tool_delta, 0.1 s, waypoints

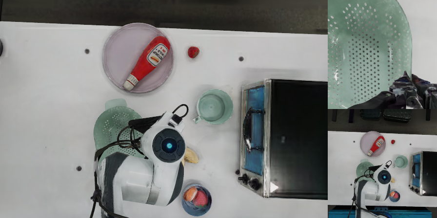R -31 945 -69, -13 99 -3, 98 13 16, 3. Camera 1058, 3 100 4, 100 -3 0

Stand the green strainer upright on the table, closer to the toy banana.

R488521499501501505497
